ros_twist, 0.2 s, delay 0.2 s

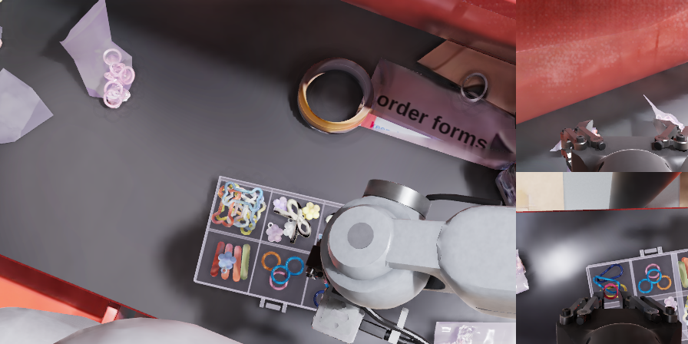R 227 -79 36, 0 -1 -100, 0 100 -1, 23. L 300 454 204, 75 -29 -59, -40 -92 -5, 89. Camera 118 -14 1052, 19 7 -98, 36 -93 0

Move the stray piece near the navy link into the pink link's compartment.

right_twist: {linear: {x: 0.000, y: 0.000, z: 0.000}, angular: {x: 0.00, y: 0.00, z: 0.00}}
right_gripper: {position: 0.017}
left_twist: {linear: {x: 0.000, y: 0.000, z: 0.000}, angular: {x: 0.00, y: 0.00, z: 0.00}}
left_gripper: {position: 0.089}
